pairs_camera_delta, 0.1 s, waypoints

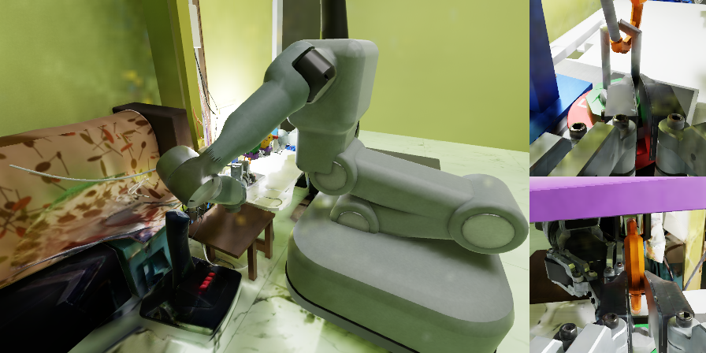R -65 -80 1145, -51 43 -74, -86 -23 46, 11. L -71 -25 1144, 14 -30 94, 99 5 -13, 5. Camera 567, -1 -89 -46

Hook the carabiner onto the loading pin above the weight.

R: position x=+1 y=+1 z=+3 rotation rx=+0.4 ry=+0.1 rz=-0.2 grip=-11 | L: position x=+1 y=+1 z=-1 rotation rx=-0.4 ry=-0.1 rz=+0.1 grip=-5
